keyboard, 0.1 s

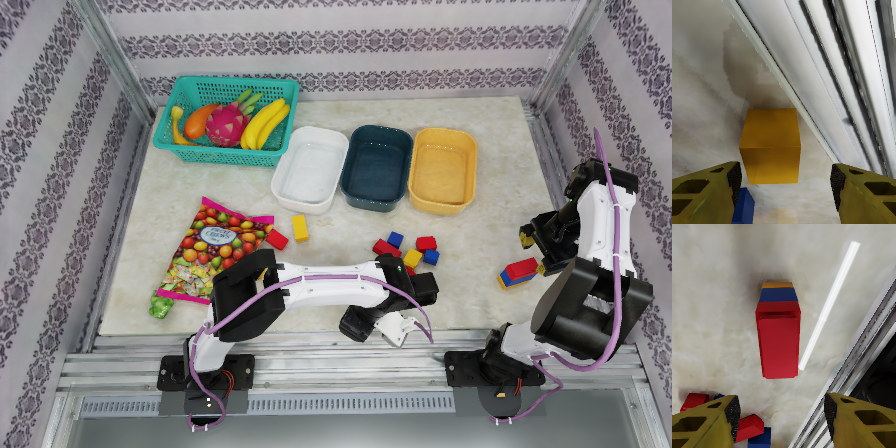R 393 804 365, -12 99 -5, 30 -2 -95, 49. L 27 894 267, -22 97 9, -49 -3 -87, 51. Camera 939, -2 87 49, 100 2 0

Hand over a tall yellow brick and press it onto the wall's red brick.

L> a1 f3
